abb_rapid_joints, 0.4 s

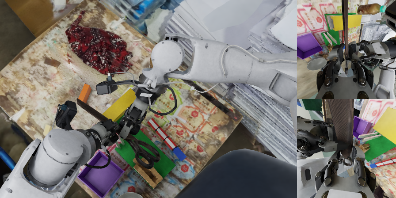R joints -23 -46 23 -90 33 6 69, 378 -37 210, -22 81 -54, 30 -46 -83, 36. L joints 0 -54 0 -103 -60 46 -24, 406 -21 217, 11 -56 -82, 8 -82 57, 11. Camera 205 23 998, 25 -21 -95, -64 -77 0
T_ROB_R: MoveAbsJ [-22.9,-45.7,23.4,-90.0,33.1,6.1,69.4], vmax, fine, tool0;
T_ROB_R: g_MoveTo 35.7;
T_ROB_L: MoveAbsJ [-0.5,-53.8,-0.4,-102.5,-60.3,46.4,-24.3], vmax, fine, tool0;
T_ROB_L: g_MoveTo 11.5;

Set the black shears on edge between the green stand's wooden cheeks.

T_ROB_R: g_MoveTo 56.2;
T_ROB_L: MoveAbsJ [-0.4,-54.1,-0.5,-102.4,-60.3,46.6,-24.2], vmax, fine, tool0;
T_ROB_L: g_MoveTo 0.0;
